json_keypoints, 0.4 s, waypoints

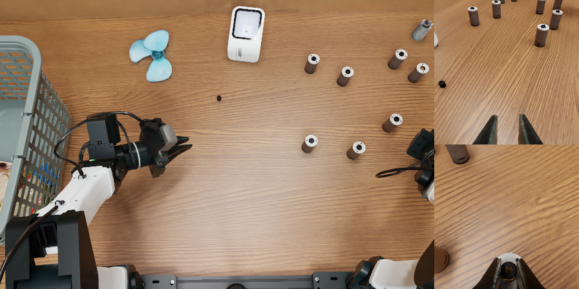R 328 -454 75, 63 -38 -67, -53 -85 -1, 11. L 311 124 126, 34 -87 -37, -93 -37 2, 13. Camera 33 29 902, 33 3 -94, -1 -100 -4
{"right": {"points": [252.3, -408.0, 156.0, 336.0, -441.0, 75.1, 319.8, -467.3, 75.0]}, "left": {"points": [270.8, 227.9, 169.8, 295.7, 117.7, 126.2, 326.5, 129.8, 125.7]}}

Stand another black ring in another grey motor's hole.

{"right": {"points": [253.4, -408.5, 155.9, 333.7, -447.1, 74.9, 323.1, -464.0, 74.9]}, "left": {"points": [270.8, 227.9, 169.8, 295.8, 117.7, 126.1, 326.3, 129.7, 125.6]}}
